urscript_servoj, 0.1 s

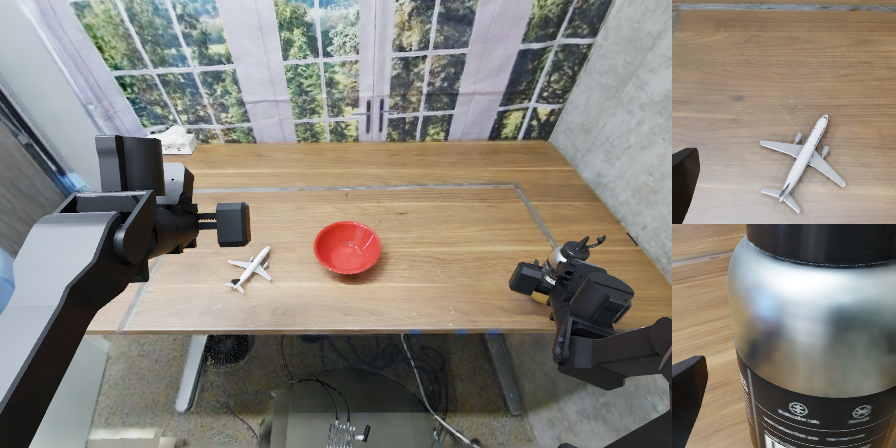R joints -25 98 24 58 0 0, 373 -427 96, 87 -41 -28, -43 -90 0, 86. L joints 1 71 73 -44 -1 0, 354 260 282, 75 3 -66, 3 -100 -1, 86. Camera -4 43 650, 69 0 -73, -2 -100 -1
servoj([-0.4432, 1.7139, 0.4171, 1.0140, -0.0030, 0.0016]) # right
rq_move(0) # right
servoj([0.0197, 1.2332, 1.2769, -0.7669, -0.0178, 0.0002]) # left
rq_move(0) # left

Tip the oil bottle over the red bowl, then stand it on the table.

servoj([-0.4446, 1.5503, 0.3027, 0.9463, -0.0042, 0.0010]) # right
rq_move(1) # right
